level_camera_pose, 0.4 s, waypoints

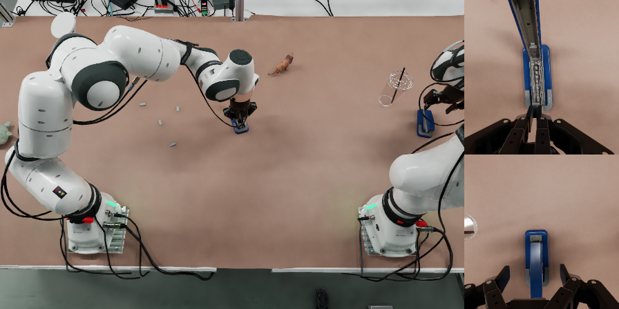R 805 1055 674, 0 100 0, 97 0 -23, 80. L 24 1073 643, 2 100 -4, 97 -1 24, 10. Camera 1137, -1 91 42, 100 1 0
R701764419500600500597500477080 L506768411502600496597499524010

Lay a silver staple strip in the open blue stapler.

R701764418 L507769410501600494595500530000
